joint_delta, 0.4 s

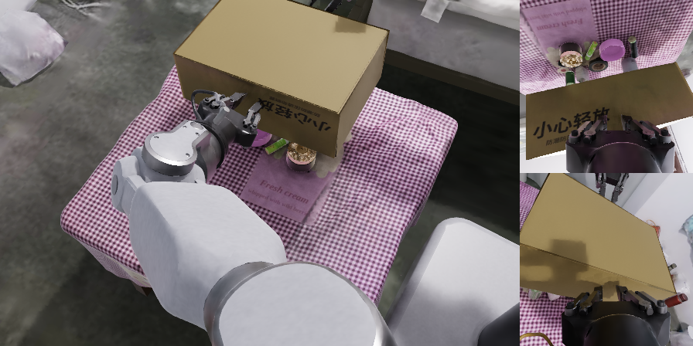R joints -5 37 -47 66 18 24 -42, 588 -207 207, 31 69 -65, 88 6 48, 22. L joints -9 -56 77 -59 122 22 -42, 576 15 208, 14 -86 -48, 98 7 17, 22. Camera 284 457 869, 27 -43 -86, -85 -53 0

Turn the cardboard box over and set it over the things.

R485509523496489502494501 L504492499508502506504501
